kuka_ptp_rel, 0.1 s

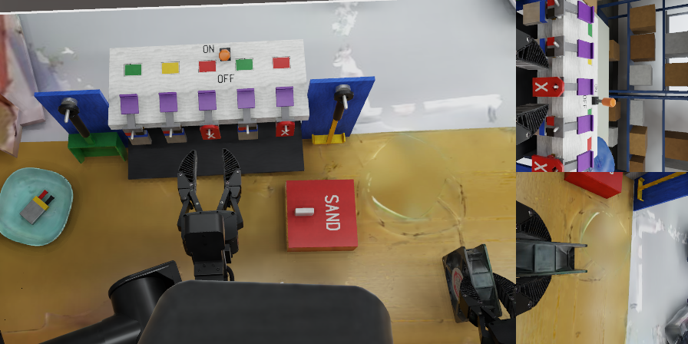R joints 75 -23 -21 -131 -28 10 3, 163 -367 137, 70 5 -71, 7 -100 0, 38. L joints -7 38 -70 -119 29 -1 72, 369 66 226, 96 1 -28, 1 -100 0, 41. Camera 96 1 1104, 27 -1 -96, -4 -100 0

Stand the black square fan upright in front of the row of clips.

R: PTP_REL {A1 -0.06, A2 -0.01, A3 0.05, A4 0.04, A5 0.03, A6 0.02, A7 -0.01}
R: GRIP(24.9)
L: GRIP(41.3)
